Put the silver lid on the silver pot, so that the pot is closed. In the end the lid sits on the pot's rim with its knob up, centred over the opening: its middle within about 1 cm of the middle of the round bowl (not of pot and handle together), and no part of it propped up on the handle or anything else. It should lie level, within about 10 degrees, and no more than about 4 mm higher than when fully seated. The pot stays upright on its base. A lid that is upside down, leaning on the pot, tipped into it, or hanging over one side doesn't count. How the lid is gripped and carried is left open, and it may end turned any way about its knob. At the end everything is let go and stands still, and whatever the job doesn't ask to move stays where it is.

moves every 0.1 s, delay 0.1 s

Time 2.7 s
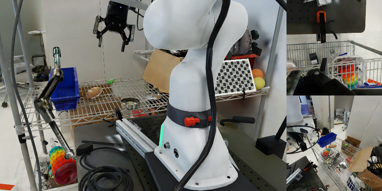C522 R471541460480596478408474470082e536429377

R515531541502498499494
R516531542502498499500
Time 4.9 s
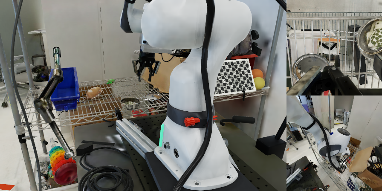C522 R503589517491599493407489466051e520445434

R521531544504498495492
R519529542504498495492
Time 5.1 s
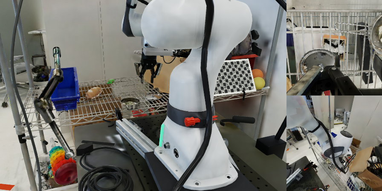C522 R506593522493600494406491466049e520449438

R517527538503498496494
R514522533503498496500
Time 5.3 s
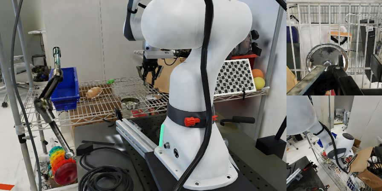C522 R508597527495600496406494466042e519453442

R511515526502498497500
R509512522502497497500
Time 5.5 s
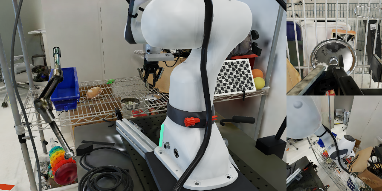C522 R510600530496600497406495466042e518456445

R508510519502498498500
R507509518502498498500
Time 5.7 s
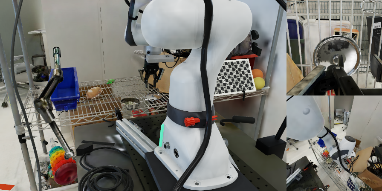C522 R510602533497600497406496465042e518458447

R508508517502498498500
R508508516502498498500
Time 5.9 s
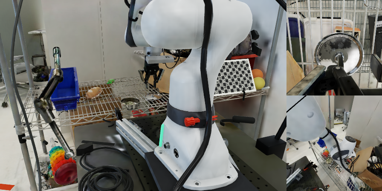C522 R511603534497600498406497465042e518460448

R508507515502498498500
R507507514502498498500
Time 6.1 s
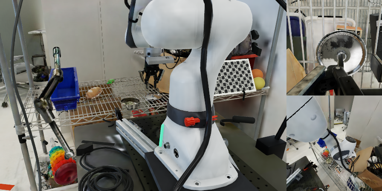C522 R511604536498600498406497465042e518461449

R507506514501498498500
R506505511501498498500
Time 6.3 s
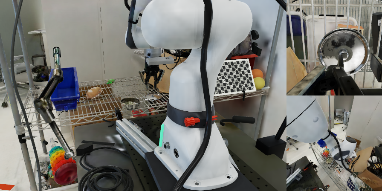C522 R511605537498600499406498465042e517462450

R506503510
R505502507
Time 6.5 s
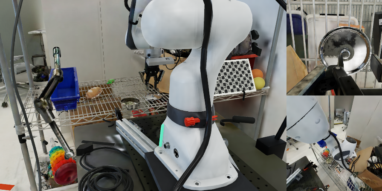C522 R512606538499600499406498465042e517463450

R505500506
R505500506
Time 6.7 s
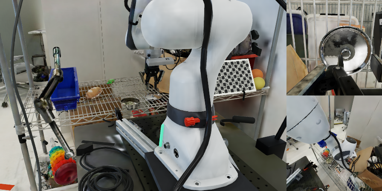C522 R512606538499600499406499465042e517463451

R505500506
R504500505
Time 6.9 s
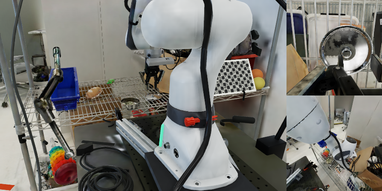C522 R512606538499600500407499464042e517463451

R503501503
hold
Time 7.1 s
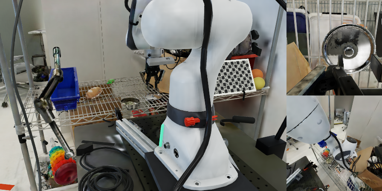C522 R513606539500600500407500464042e517464451

hold
hold
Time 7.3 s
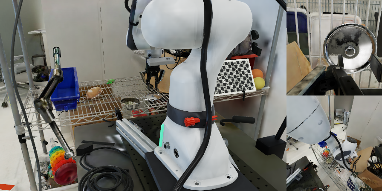C522 R513606540500600500407500464042e517464451

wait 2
R501507501
R501514502
R502515503
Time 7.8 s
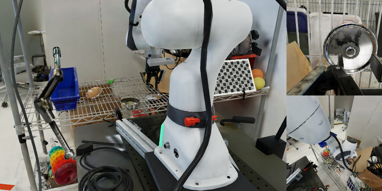C522 R513607540500600500407500463042e517464451

R501517503
R499516504
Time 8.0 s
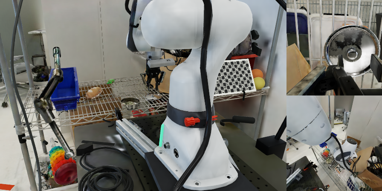C522 R514609539501600499407500463042e517466452

R498514504
R497513503
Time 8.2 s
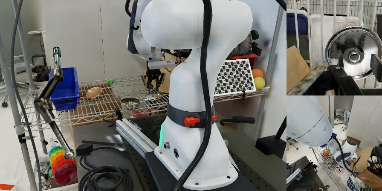C522 R514611540501600499407500463042e517467453

R497512503
R496511503
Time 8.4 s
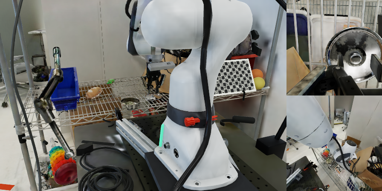C522 R515613540501600499407501463042e517469454

R496511503
R495509503
